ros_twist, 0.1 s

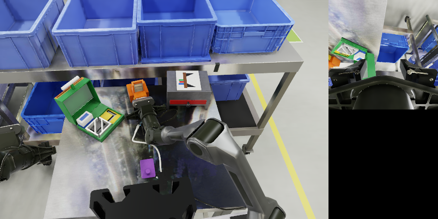R 524 -3 56, 97 17 -20, -17 99 0, 32. L 267 332 160, 64 8 -76, -12 99 0, 73. Camera -116 -6 739, 65 -9 -76, -14 -99 0

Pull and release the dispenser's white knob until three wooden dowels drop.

right_twist: {linear: {x: 0.000, y: 0.000, z: 0.000}, angular: {x: 0.00, y: 0.00, z: 0.02}}
right_gripper: {position: 0.028}
left_twist: {linear: {x: 0.000, y: 0.000, z: 0.000}, angular: {x: 0.00, y: 0.00, z: 0.00}}
left_gripper: {position: 0.074}
